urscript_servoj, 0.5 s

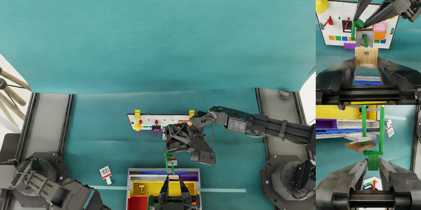R joints -23 2 19 42 50 -141, 78 -23 200, -30 57 -76, 1 80 60, 15. L joints -23 48 -29 71 108 -119, -11 -35 175, 98 1 -20, 2 -100 8, 29. Camera -147 -4 1031, 42 3 -91, 2 -100 -2
servoj([-0.4036, 0.0302, 0.3263, 0.7367, 0.8715, -2.4661]) # right
rq_move(191) # right
servoj([-0.3991, 0.8423, -0.5147, 1.2328, 1.8766, -2.0738]) # left
rq_move(132) # left

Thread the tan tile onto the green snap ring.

servoj([-0.4060, 0.0302, 0.3263, 0.7363, 0.8696, -2.4661]) # right
rq_move(255) # right
servoj([-0.3812, 0.8317, -0.5131, 1.2373, 1.8769, -2.0729]) # left
rq_move(178) # left
